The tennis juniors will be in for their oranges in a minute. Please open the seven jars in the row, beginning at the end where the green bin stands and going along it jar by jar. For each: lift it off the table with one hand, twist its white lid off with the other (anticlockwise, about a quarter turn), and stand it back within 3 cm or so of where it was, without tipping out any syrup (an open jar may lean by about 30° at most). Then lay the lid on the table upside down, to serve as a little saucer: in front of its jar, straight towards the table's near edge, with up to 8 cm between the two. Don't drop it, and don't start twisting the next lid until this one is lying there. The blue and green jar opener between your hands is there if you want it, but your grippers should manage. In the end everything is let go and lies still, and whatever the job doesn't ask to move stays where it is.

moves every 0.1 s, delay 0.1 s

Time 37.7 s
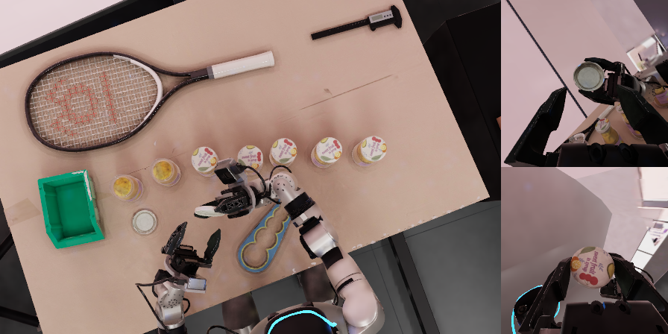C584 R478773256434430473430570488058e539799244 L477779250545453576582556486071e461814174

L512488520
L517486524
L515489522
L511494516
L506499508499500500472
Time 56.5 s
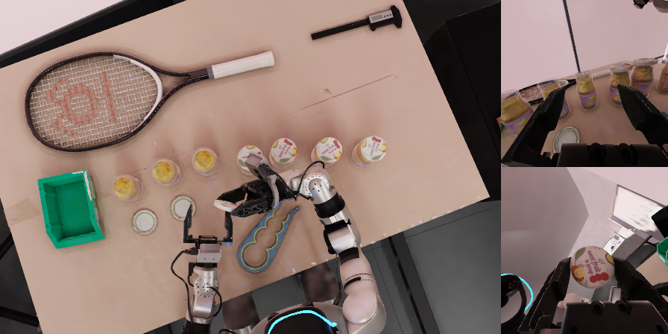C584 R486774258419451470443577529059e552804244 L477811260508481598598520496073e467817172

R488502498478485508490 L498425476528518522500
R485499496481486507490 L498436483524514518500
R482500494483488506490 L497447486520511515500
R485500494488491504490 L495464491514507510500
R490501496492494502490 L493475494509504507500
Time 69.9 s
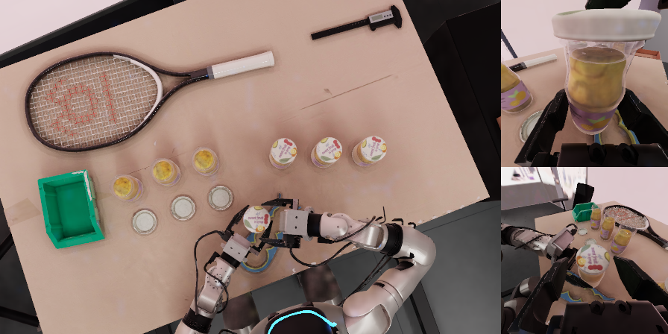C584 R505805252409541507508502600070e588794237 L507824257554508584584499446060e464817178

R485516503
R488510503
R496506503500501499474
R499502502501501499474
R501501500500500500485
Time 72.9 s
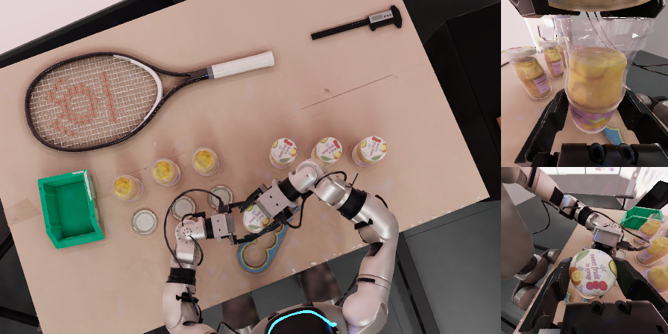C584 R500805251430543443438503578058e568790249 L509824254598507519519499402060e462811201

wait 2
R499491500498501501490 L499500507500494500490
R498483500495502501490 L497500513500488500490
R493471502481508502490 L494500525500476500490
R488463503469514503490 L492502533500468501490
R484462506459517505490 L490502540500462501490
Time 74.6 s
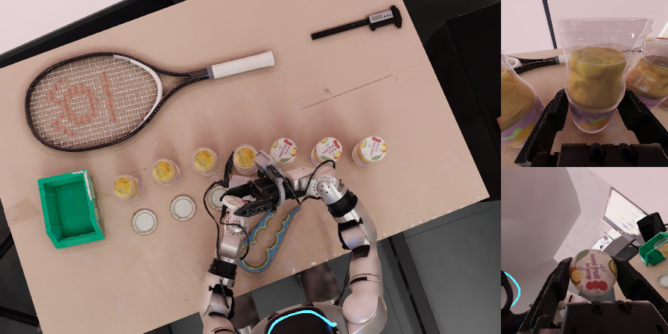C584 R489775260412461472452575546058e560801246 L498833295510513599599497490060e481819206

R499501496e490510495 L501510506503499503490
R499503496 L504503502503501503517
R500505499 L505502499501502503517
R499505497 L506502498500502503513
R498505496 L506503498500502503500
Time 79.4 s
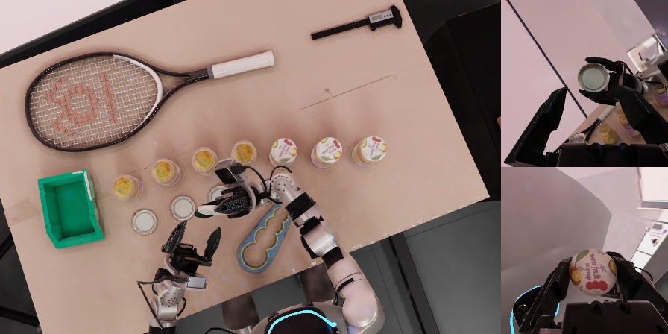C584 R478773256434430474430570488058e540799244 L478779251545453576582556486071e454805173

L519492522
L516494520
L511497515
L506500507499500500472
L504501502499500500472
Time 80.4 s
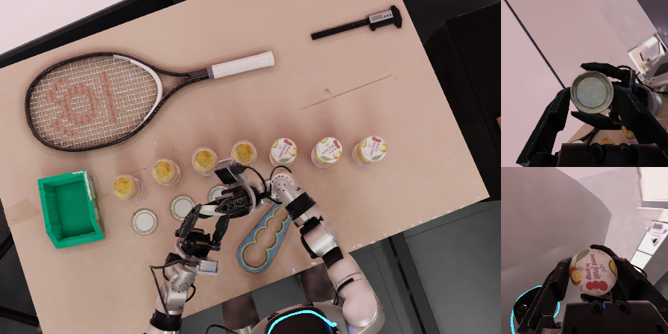C584 R478773256434430474430570488064e540799244 L483775259545454577582556486058e454806181

hold
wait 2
R502503501 L500499498
R504505502 L500500496
R513514508502501498500 L503505493495500500490
R521522514504503496500 L504510491491500500490
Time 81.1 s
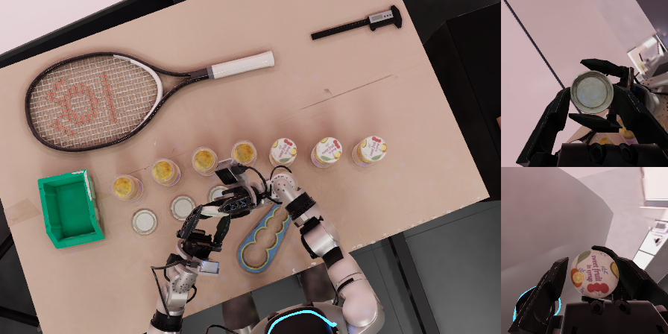C584 R480774257435429473429569488069e542798245 L484776258545455577582556485058e453806180

R531520523514509491500 L512528500478500498490
R538513532523515488500 L516544510467498497490
R540511524535516483500 L524559516459499496490
R539511513541515482500 L526567519455499497490
R542515500545513483500 L525573517454499497490
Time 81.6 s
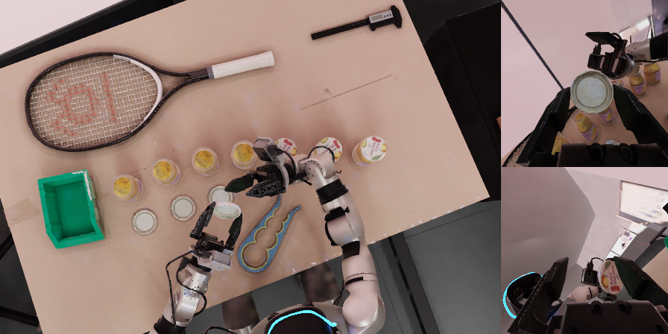C584 R497779268418455465445578530070e557795248 L492793261543491590584541464058e453804182

R543521493546512484500 L524579514453500497490
R547524493549512484500 L522580517453499499490
R547524494550510485500 L519580523452498502490
R549522497550510487500 L516576526455497505490
R549521498549510487500 L511574526459496506490
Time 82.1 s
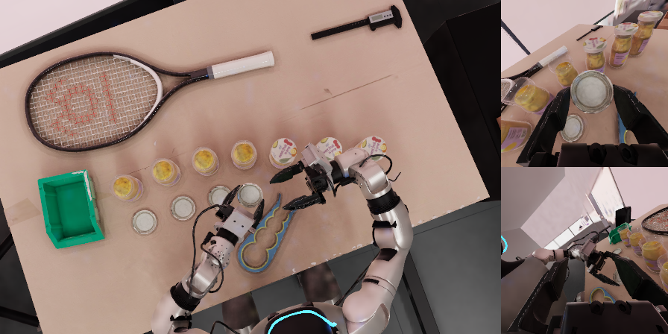C584 R519790265406505465472548583070e580792242 L504822272544546577584509447058e458806201

R541515500542509490500 L503570518471497506490
R532510501535508492500 L499564511482497504490
R523503504527506495500 L495549505492498503490
R520502505521506496500 L499531504
R512499507514504498500 L497515503501500501514
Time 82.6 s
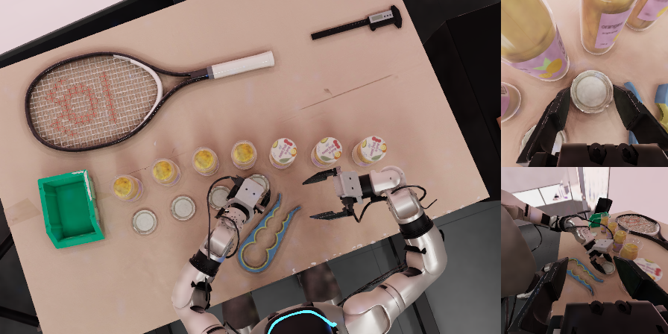C584 R532796263406529480482509598070e593790232 L505847276538568562586498449058e467808212

R508499507508504498500 L501504502501500500513
R505498507504503499500 L500502500500500501509
R505499506502503499500
R505499506502503499500e503493498
R506499506502504499500e503493498
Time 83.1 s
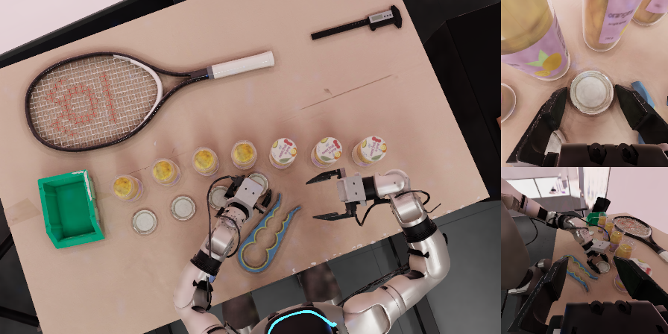C584 R533796264406531483483502599070e595790230 L505847277539567563586499449069e468808212

R504500504
R502500502
R501498502
hold
hold
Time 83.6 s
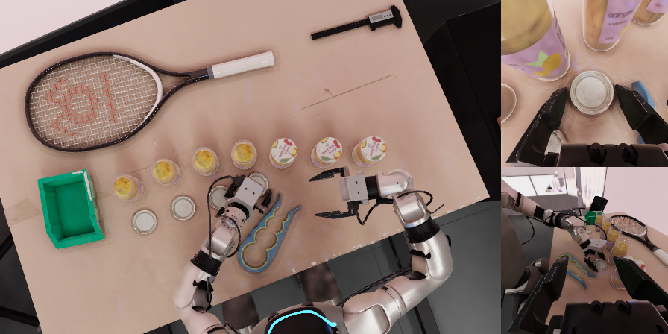C584 R534796265406531485485502599070e595789230 L505847277539567564586499449069e468808212

hold
hold
hold
R498506503501506501500 L500489499
R496512507501512502500 L499478499
R492524513504524506500 L495459495501503497500
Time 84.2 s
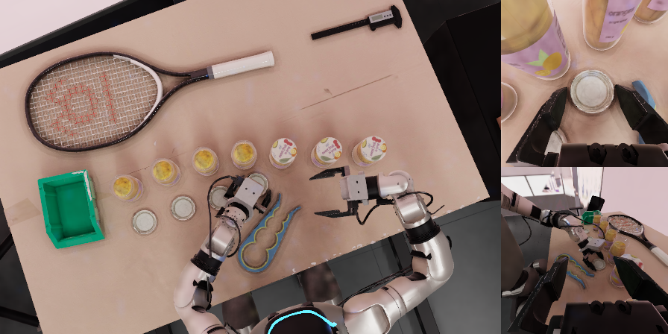C584 R534798266405531490491502600070e596790228 L505847276537569562586500449069e467807211

R488531518506533509500 L493443494505505495500
R486534520509540510510 L484437481509512491500
R486534523510543509510 L478438468512518487500
R486537522509544508505 L469437463515520486500
R486540519507544506500 L478433462516523483500
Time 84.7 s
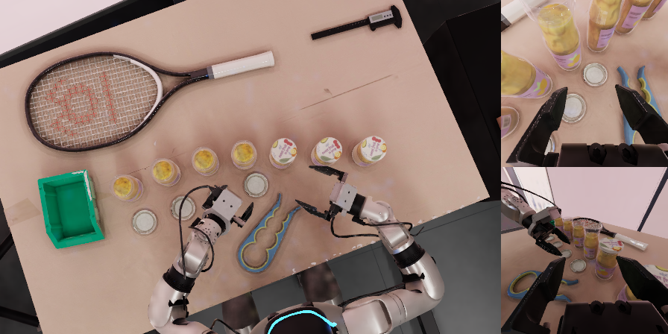C584 R530815276416515552552500585079e592807215 L492827265552562559577496437069e454798200

R486540516504542504500 L476431463517523484500
R487538514503540503500 L472431462518522485500
R489530510502531501500 L471438466517519487500
R490522505502521500500 L473442472517517489500
R490511500502511499500 L479454480514512492500
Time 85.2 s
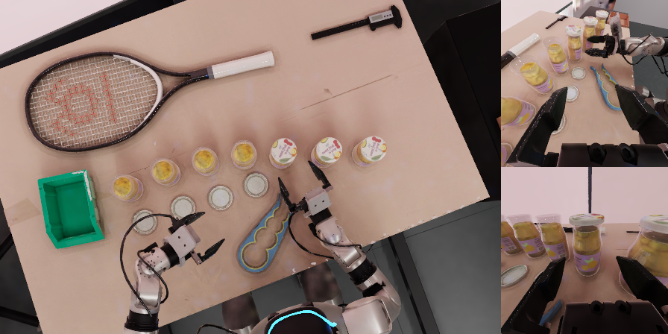C584 R528830284455511589589502545079e577822207 L480807249577542549557492418069e446787183

R490505497502505500500 L482464486512508495500
R490499496 L490478493508504497500
R490497495 L495486497506502499500
R489496494501497501500 L498491500504501500500
R489496494501497501500 L499492500503500500500
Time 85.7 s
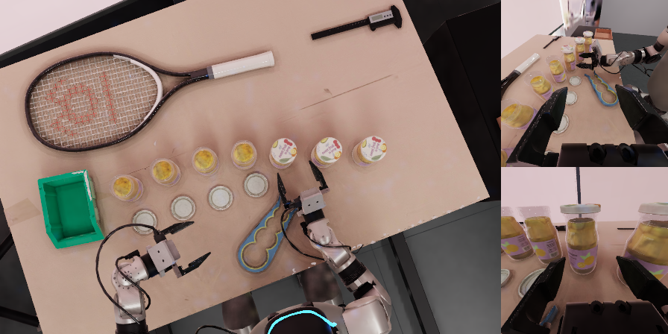C584 R528833285465510593593500535079e572824207 L475798244584532545548496412069e446784179

R489496494501497501500 L499492501
R491497495501497500500 L499493501
R495498497 L499494501
R497499498 L499496500
L499498500
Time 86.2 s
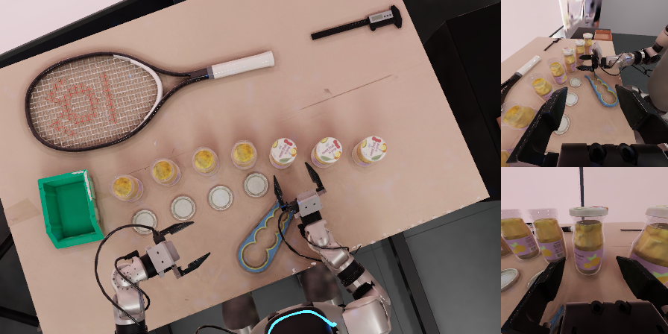C584 R525832284462509592593501538079e572824207 L475796244584531545548498412069e446784179

hold
hold
hold
R499501505
R497502509
R492505519
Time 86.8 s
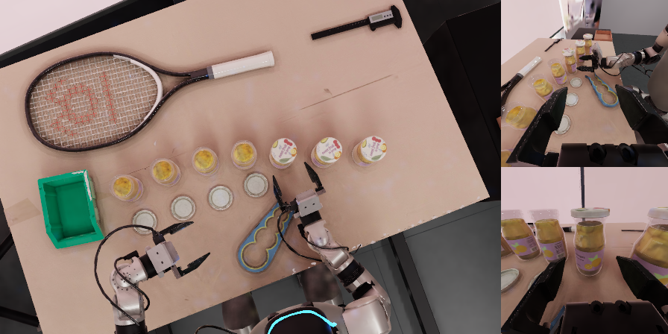C584 R525832284462509592592500538079e571824208 L475796244584531545548499412069e446784179

R490507527
R491506529
R494507526
R497506519
R498503514
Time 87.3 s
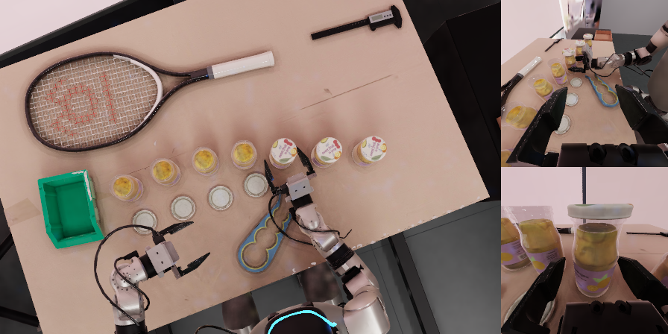C584 R520833294461509592592499539079e566824216 L475796244584531545548499412069e446784179

R500502508499501501465
R501500504500501502465
R502499502500501502478
R501499502500500502484
R501490501500500501484 L508503503500504501500
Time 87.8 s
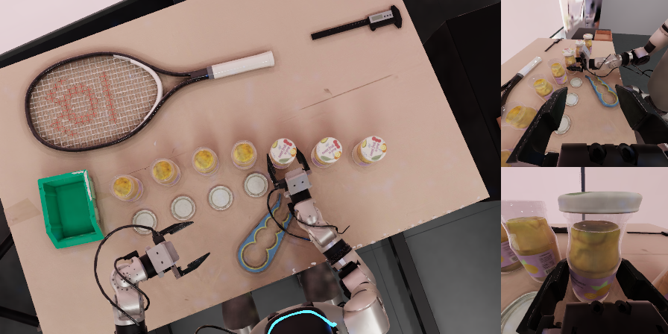C584 R519834296462509592592499538061e564823218 L475796244584531545548499412069e446784180

R501480500500500501484 L517505507500508502500
R501470492500496501490 L535512514498518506500
R502460486502492503490 L548519518495525509500
R495461476504478504490 L546523517493524510500
R488468469503466504490 L537526513492519509500
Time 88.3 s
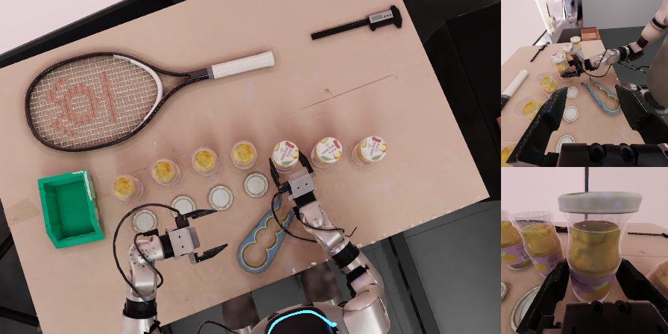C584 R520828291452513587588499548061e571822217 L490797250591536522522503403069e447788193

R480480461502456505490 L521519508494511507500
R475485456502452506490 L512511505497507505500
R475487454502451507490 L504505501498503503500
R477490455502452505490 L503502500e499493502
R476490454501451505490 L503500500e498492500
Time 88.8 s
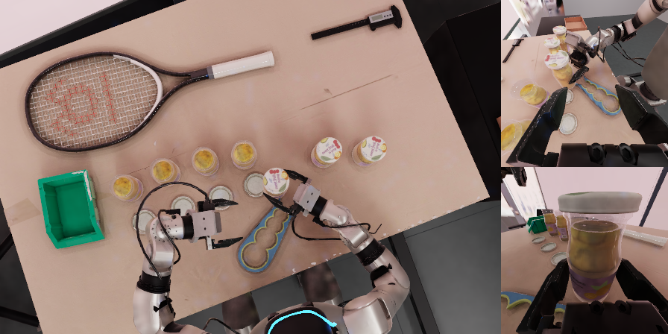C584 R512826274410514541541502591061e581816220 L495802253590542511513498401069e450790203

R477491455501451505490 L504499500
R482493462501457504490 L504499500
R486494468501463504490 L501498500
R490495477500473503490
R493495484500479503490
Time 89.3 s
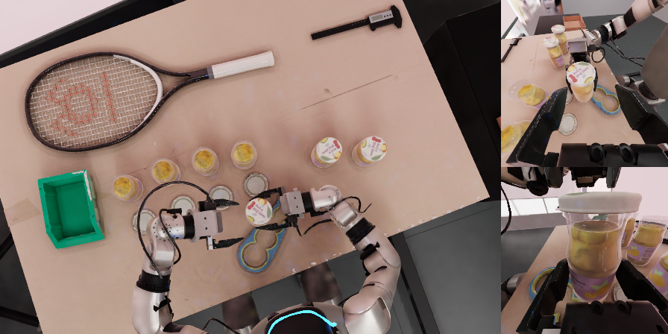C584 R501825254405510470471504595061e575814231 L496802252590542510512498401069e450788203

R497494493501489503490
R498493500501496503490
R500492504501500503490
R499491505502501503490
R499491505502501503490
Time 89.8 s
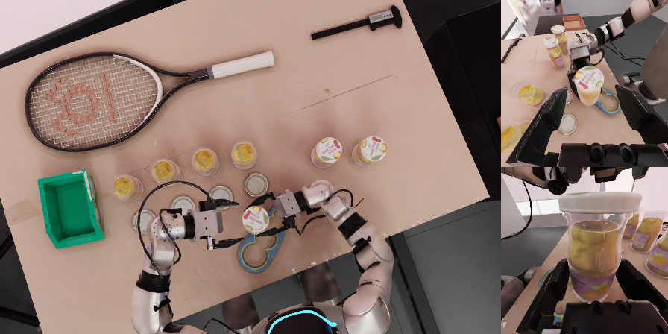C584 R501826251409510461461505592061e571813233 L496802252590542510512498401069e450788203

R499491505502501503490
R499491505501501503490
R499493504501501503490
R500495503
R500498502
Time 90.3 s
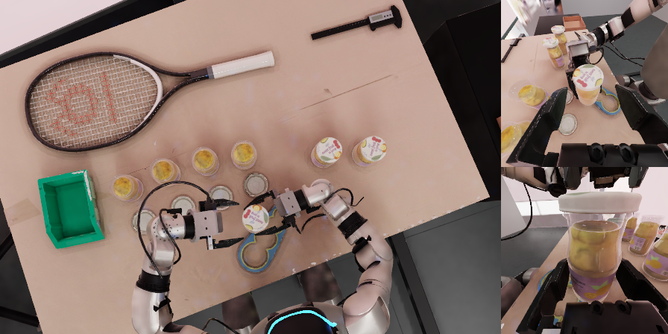C584 R500824252408508461461503592061e571813234 L496802252590542510512498401069e450788203

hold
hold
hold
hold
L504502501
L508504503
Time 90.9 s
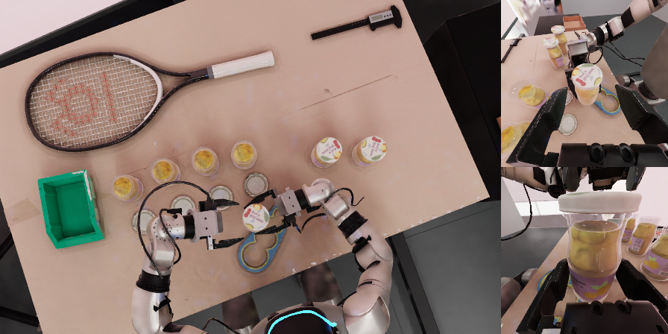C584 R501824253408508462462502592061e571813234 L496802253590542510512499401069e450788204

L517508505
L523512506
L524513505
L522512504
L516509503
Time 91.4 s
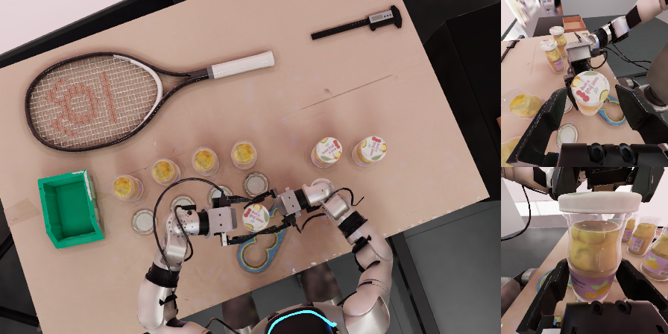C584 R500824253408508462462502592061e571813234 L505806255591541510511499401069e452790207

L511507502
L505504501500500501474
L502502500500500501474
L501501500500500501485
L501502499500500501486
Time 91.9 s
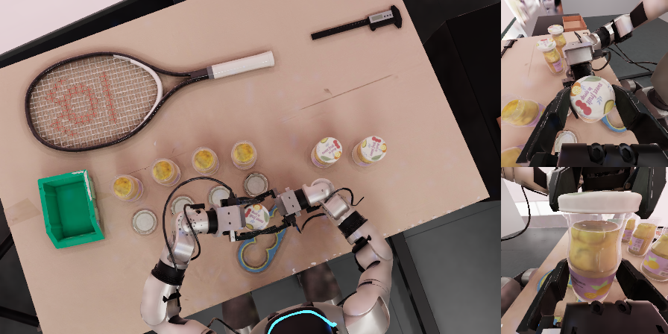C584 R500824253408508462462502592061e572813233 L507807255590542510512498401059e453792207

R500500500500505500490 L501501500500496500486
R500500501500510500490 L500501501500492500486
R499499503500521500490 L499501502500483500490
R499499505500530500490 L499500504500476500490
R499499506501535499490 L499500503500472500490
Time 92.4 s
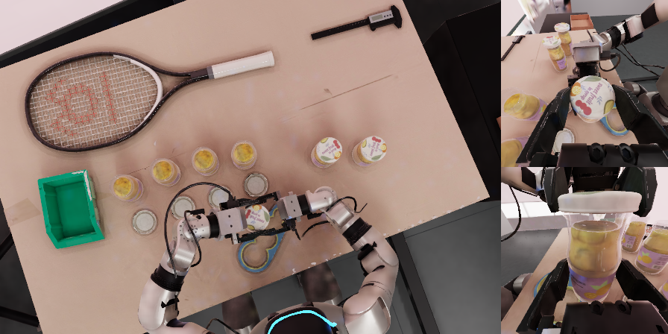C584 R501824253403508477477504597061e575815229 L507808255588542521524498403058e452792205

R500497507502536499490 L499498503500470500490
R500497506502536499490 L499498502500471500490
R501497506503535499490 L499498501500472500490
R500498504503529499490 L498497501500478500490
R501499502502523498490 L499498499499483500490
